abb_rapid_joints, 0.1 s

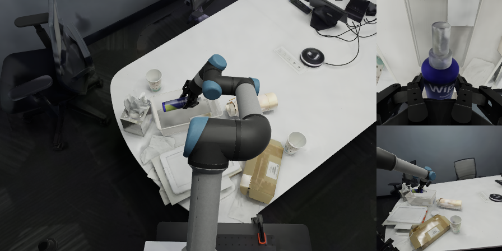R joints -186 -35 67 -110 -61 67, 758 180 150, -13 50 -86, -97 -25 0, 47. Camera 31 171 1310, 46 -1 -89, -1 -100 0
MoveAbsJ [-185.7,-34.6,66.6,-110.3,-60.8,66.8], vmax, fine, tool0;
g_MoveTo 46.8;

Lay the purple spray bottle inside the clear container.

MoveAbsJ [-185.6,-32.6,66.8,-112.5,-60.9,66.8], vmax, fine, tool0;
g_MoveTo 7.1;
